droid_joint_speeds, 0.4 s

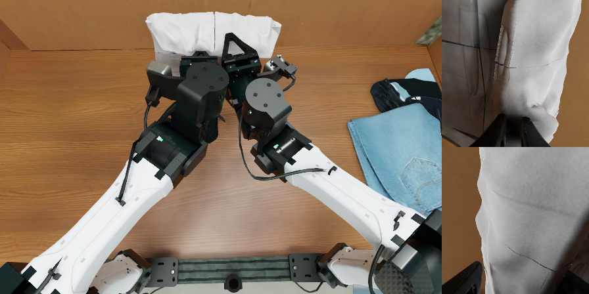R joints 39 91 67 26 24 88, 436 5 373, 97 23 4, 5 0 -100, 47. L joints -37 84 77 -11 -36 -99, 411 63 377, 97 1 -23, 23 -2 97, 9. Camera 59 34 801, 35 -1 -94, -3 -100 0

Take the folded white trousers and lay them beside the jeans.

[0.00, -0.01, -0.01, 0.01, -0.01, 0.01, 1.00, 0.00, 0.00, 0.00, -0.01, 0.00, 0.00, 1.00]
